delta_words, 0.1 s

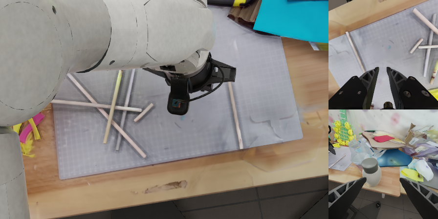R 411 708 99, -28 57 77, 94 -1 35, 82. L -63 829 242, 0 100 -1, -98 1 18, 20. Camera 872, -14 96 23, 99 14 0

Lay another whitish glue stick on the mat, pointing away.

L left 105 up 9 away 7 tipnear 4 ccw 1 tipleft 1 open 1
